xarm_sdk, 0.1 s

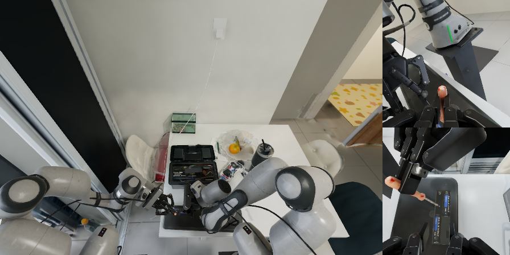R 278 -26 82, 3 52 -85, 100 -5 1, 34. L 242 33 125, -46 -76 -47, -70 63 -33, 10. Camera -88 -31 1146, 69 -3 -73, -3 -100 2
right.set_servo_cartesian([277.8, -25.6, 82.5, 179.5, -31.5, 87.3])
right.set_gripper_position(323)
left.set_servo_cartesian([241.7, 33.2, 125.1, -144.7, -55.0, -162.2])
left.set_gripper_position(96)

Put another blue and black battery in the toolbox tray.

right.set_servo_cartesian([271.4, -28.5, 65.4, 180.0, -29.6, 85.9])
right.set_gripper_position(321)
left.set_servo_cartesian([244.7, 31.3, 128.6, -143.2, -54.3, -163.0])
left.set_gripper_position(4)
